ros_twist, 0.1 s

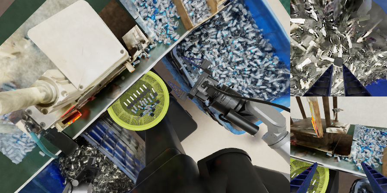R 240 -324 160, 92 25 -29, 27 -96 2, 103. L 73 462 -226, -11 5 -99, -79 -61 6, 23. Camera 324 -236 756, -13 12 -99, -68 -73 0

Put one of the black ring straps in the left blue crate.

right_twist: {linear: {x: 0.000, y: 0.000, z: 0.000}, angular: {x: 0.00, y: 0.00, z: 0.00}}
right_gripper: {position: 0.103}
left_twist: {linear: {x: 0.022, y: 0.013, z: -0.091}, angular: {x: 0.02, y: -0.21, z: 0.32}}
left_gripper: {position: 0.000}
